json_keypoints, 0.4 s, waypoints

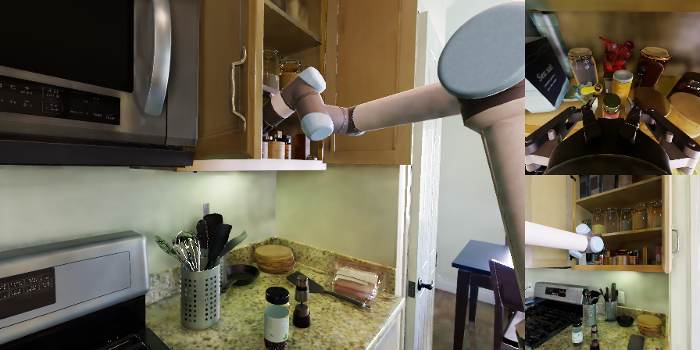R 777 -23 596, 88 6 -47, 7 -100 0, 58. Camera 135 583 494, 68 -73 -4, -73 -68 2
{"arm": {"points": [671.4, -30.4, 651.9, 774.4, 16.1, 595.7, 779.8, -61.7, 595.4]}}

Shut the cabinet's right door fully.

{"arm": {"points": [636.7, -34.4, 690.0, 739.7, 12.0, 633.9, 745.1, -65.8, 633.6]}}
